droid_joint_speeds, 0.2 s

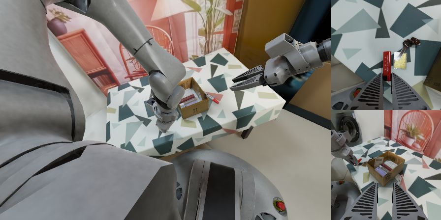R joints -7 -57 -45 -113 38 -41 52, 494 -4 212, 11 76 -65, 99 -14 0, 40. L joints -70 26 156 -140 116 -54 1, 309 282 45, 10 26 -96, 94 -34 0, 21. Base. Head 25 54. Camera 29 48 643, 51 36 -78, 32 -92 -22

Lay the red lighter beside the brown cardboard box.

[0.00, 0.00, 0.00, 0.00, 0.00, 0.00, 0.00, 0.65, -0.08, 0.11, -0.03, 0.15, -0.69, 0.17, -0.28, 0.87, 0.000, 0.000, 0.00, 0.00, 0.00]
